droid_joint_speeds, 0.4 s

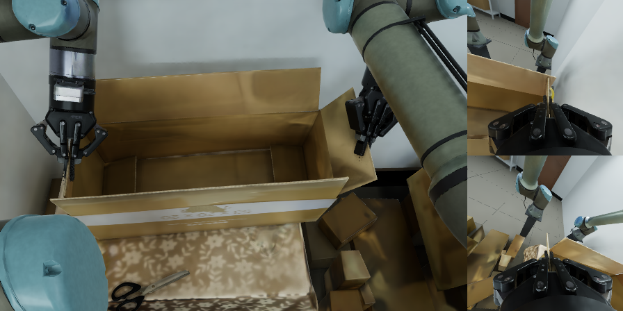R joints -84 -123 -60 -133 112 -20, 513 -288 278, -70 31 -64, -8 86 50, 5. L joints -87 -123 -58 -134 103 -12, 512 259 279, -70 19 -69, -5 95 31, 5. Camera 128 -10 905, 53 -5 -85, -9 -100 0

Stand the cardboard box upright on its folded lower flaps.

[0.00, 0.01, 0.01, 0.00, 0.00, 0.00, 0.95, 0.00, 0.00, 0.00, 0.00, 0.00, 0.00, 0.95]
